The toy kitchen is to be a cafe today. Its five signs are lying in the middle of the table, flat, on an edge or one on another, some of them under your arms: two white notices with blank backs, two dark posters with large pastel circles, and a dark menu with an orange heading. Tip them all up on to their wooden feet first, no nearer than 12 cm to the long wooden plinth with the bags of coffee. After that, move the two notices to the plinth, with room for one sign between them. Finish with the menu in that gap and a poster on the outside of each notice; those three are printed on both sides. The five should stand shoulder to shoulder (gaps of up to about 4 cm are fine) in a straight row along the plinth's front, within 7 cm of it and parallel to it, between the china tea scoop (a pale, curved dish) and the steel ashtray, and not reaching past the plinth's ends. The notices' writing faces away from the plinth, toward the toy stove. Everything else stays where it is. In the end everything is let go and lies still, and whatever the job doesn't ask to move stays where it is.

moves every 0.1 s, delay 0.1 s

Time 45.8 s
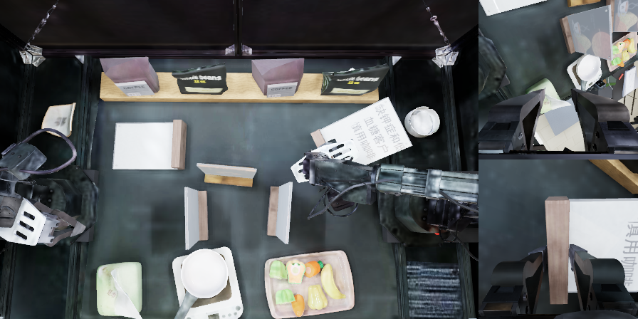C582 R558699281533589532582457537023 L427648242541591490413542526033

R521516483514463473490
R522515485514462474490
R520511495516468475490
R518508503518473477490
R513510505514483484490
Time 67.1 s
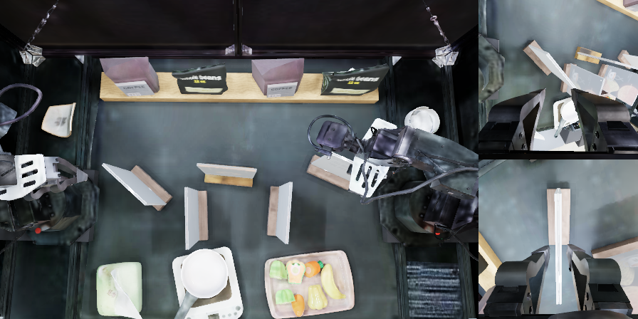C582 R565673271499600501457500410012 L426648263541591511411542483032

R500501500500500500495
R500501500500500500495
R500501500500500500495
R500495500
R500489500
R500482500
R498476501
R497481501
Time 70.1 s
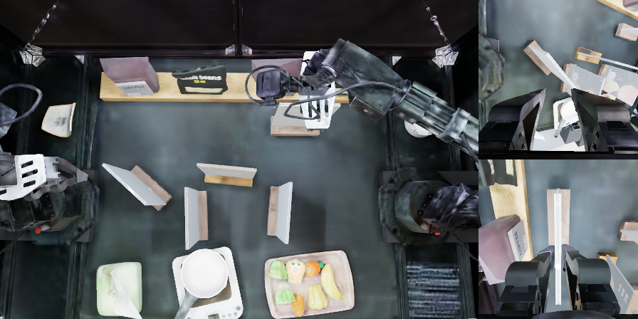C582 R539668304501600500497500400006 L426648263541591511411542483032

R502511523
R501510511
R500509504
R501507501
R503508500
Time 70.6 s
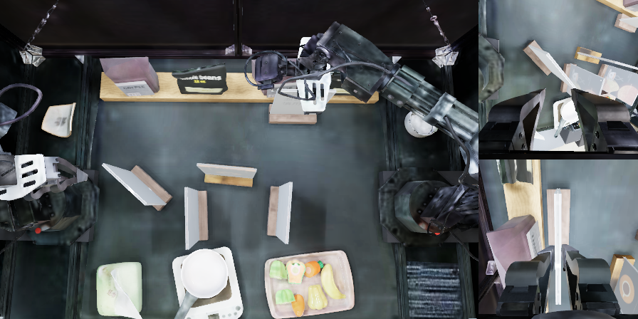C582 R539672312500600501497501400006 L426648263541591511411542483032

R503507499
R504505499
R504503499
R504503499
R504503499
R504503499
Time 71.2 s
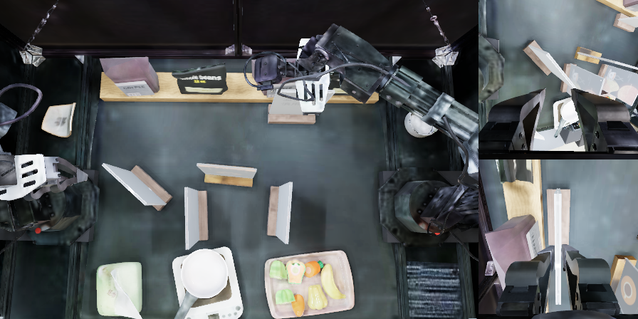C582 R539673312500600501497501400006 L426648263541591511411542483032

R503501500
R502501499
R502501499
R503501499
R502501500
hold
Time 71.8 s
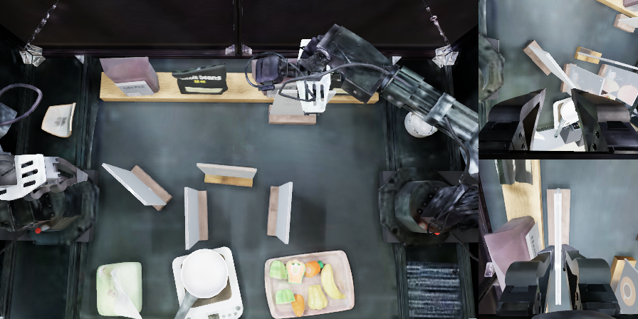C582 R539673312500600501497501400006 L426648263541591511411542483032

hold
R501502500500500500517 L505504501496493504500
R501502500500500500517 L510507501492487507500
R500502500500500500522 L518513500489478514500
R497500500500500501512 L523516500487471518500
R498486500501500501506 L527519497488469520500
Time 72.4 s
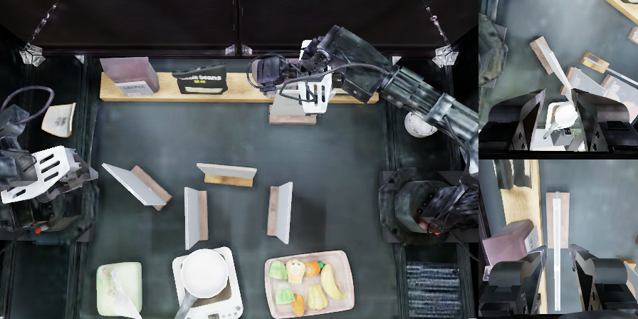C582 R540674312501600500497500400028 L431652263527596507413528460032

R499473500 L527520498489467521500
R510459492506497505500 L521520498493474516500
R522450484510494509500 L514521498495482511500
R530456467511491511500 L507511498498490505500
R534469454510490510500 L503503499499496501500
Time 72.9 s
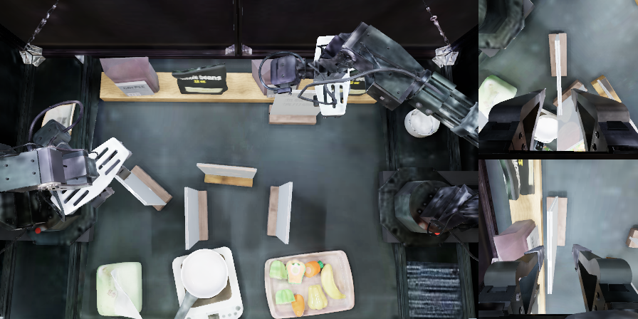C582 R547662308497600505501505400031 L440662261499600499432499427032

R533479444508490509500 L500498500
R531483439506489509500 L500497500
R532486440506489511500 L499497499
R533487442506489512500 L499497499
R533489445505489513500 L500497500
